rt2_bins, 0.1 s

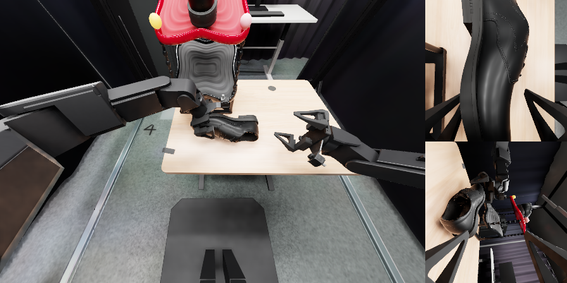R 458 -213 143, 39 91 11, 2 -12 99, 99. L 516 30 69, -2 -43 -90, -100 -1 2, 99. Base. Camera 218 27 449, 51 0 -86, -1 -100 0

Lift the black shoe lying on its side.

0 128 128 128 128 128 128 0 128 129 126 128 129 129 0 128 128 128
